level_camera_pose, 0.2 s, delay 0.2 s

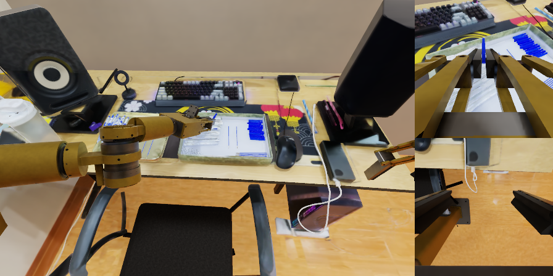R 412 417 206, -2 100 2, 100 3 -6, 91. L -5 489 468, 43 62 66, 86 -5 -51, 6. Camera 558, -2 78 63, 100 3 0
R603604301498600502600503494091 L499622367543562566586495449006

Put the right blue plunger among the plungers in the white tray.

R603604301498600502600502494091 L524623357560554559571498430001
